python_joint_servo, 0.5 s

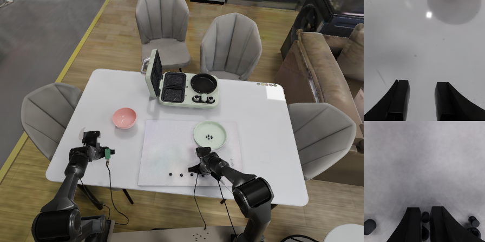R joints 29 104 -55 -6 35 24, 297 -128 21, 17 4 -98, 19 -98 0, 7. L joints 10 73 -43 -5 36 6, 292 347 143, 47 9 -88, 17 -98 -1, 24. Camera -99 -29 1029, 56 3 -83, 9 -100 3
right.servo_j([0.503, 1.814, -0.961, -0.107, 0.609, 0.425])
right.gripper.move(0.007)
left.servo_j([0.167, 1.277, -0.755, -0.088, 0.626, 0.101])
left.gripper.move(0.024)

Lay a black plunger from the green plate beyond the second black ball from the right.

right.servo_j([0.506, 1.822, -0.972, -0.107, 0.622, 0.421])
right.gripper.move(0.004)
left.gripper.move(0.023)
